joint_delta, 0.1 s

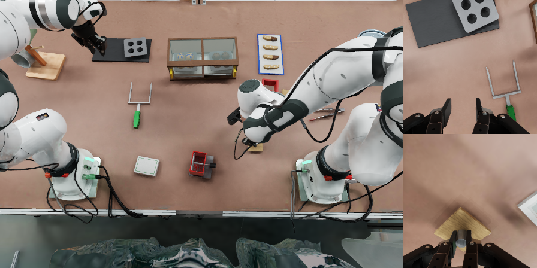R joints 79 4 -14 -159 14 143 8, 105 -258 33, -24 -24 -94, 70 -71 0, 18. L joints 34 -22 -49 -141 -19 123 14, 427 415 241, 0 0 -100, -25 -97 0, 41. Camera -234 -27 1034, 36 1 -93, 1 -100 -1

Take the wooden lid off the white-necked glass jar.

R500500500500500500500487 L500500500500500500500499
